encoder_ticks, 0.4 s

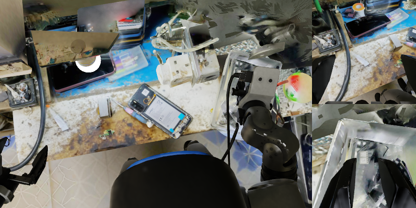R joints 2 -16 -17 -49 60 67 -48, 238 -231 89, 74 -26 -62, -31 -95 2, 25. L joints 16 39 74 -50 -13 76 -81, 163 274 181, 76 -32 -56, -36 -93 4, 82. Camera 107 17 707, 18 -3 -98, -17 -98 0
2070,1864,1856,1489,2732,2815,1497,25,2227,2495,2886,1484,1901,2915,1123,82

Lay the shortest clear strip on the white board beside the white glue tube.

2092,1866,1906,1511,2677,2758,1522,24,2227,2495,2886,1484,1901,2915,1123,82
